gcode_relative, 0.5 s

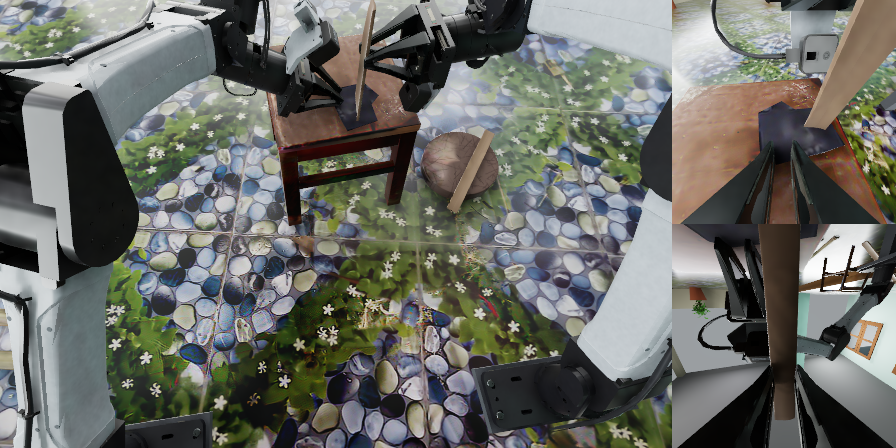R 436 -88 365, -4 100 -7, -100 -4 -1, 24. L 475 -44 264, 0 -86 -51, -100 0 0, 20. Camera 67 18 677, 40 -7 -92, -14 -99 2

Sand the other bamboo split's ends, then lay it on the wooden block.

T1 G91 G1 X-1.4 Y-27.2 Z20.5 A-3.9 B-2.3 C-4.4 S0.0
T2 G91 G1 X0.0 Y0.0 Z0.0 A-0.1 B0.0 C0.0 S20.0
